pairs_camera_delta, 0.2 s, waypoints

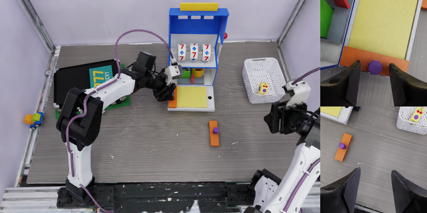R 362 29 801, -22 -40 89, 96 -26 12, 47. L 47 -57 1020, 80 14 58, 20 85 -49, 45. Camera 970, -2 -49 -87

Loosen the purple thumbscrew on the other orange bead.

R: position x=+0 y=+0 z=+0 grip=-1 | L: grip=-7
